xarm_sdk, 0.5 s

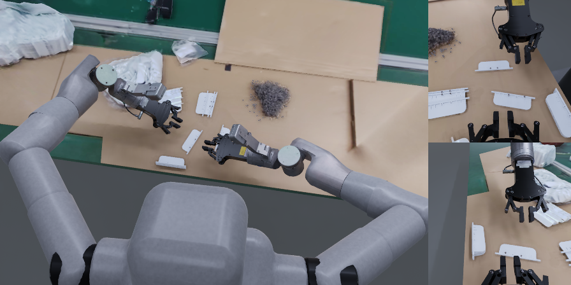R 368 15 66, 24 91 -34, 97 -26 -1, 12. L 440 115 57, -23 -79 -57, -96 27 1, 13. Camera -15 -25 1175, 34 2 -94, 7 -100 0
right.set_servo_cartesian([368.2, 14.9, 65.8, -178.2, -70.0, 73.5])
right.set_gripper_position(143)
left.set_servo_cartesian([439.9, 115.2, 56.6, 178.9, -55.2, -104.8])
left.set_gripper_position(154)

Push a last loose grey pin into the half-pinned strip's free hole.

right.set_servo_cartesian([373.8, 12.4, 69.5, -180.0, -70.3, 74.6])
right.set_gripper_position(137)
left.set_servo_cartesian([443.1, 114.5, 62.1, 179.8, -55.9, -105.3])
left.set_gripper_position(170)
